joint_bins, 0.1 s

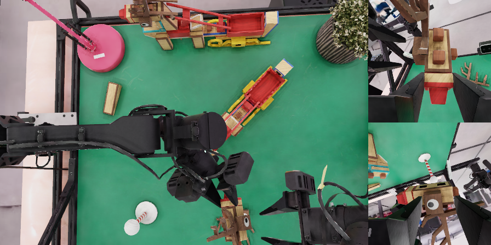R joints 28 75 70 -33 8 -147, -153 -101 282, -23 76 -61, -94 0 35, 38. L joints 3 108 88 -21 53 70, -115 -29 255, -77 -50 -38, -26 81 -53, 31. Camera 13 -20 822, 5 13 -99, 0 -99 -13

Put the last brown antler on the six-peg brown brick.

129 143 140 115 126 154 144 130 122 131 118 130 130 55
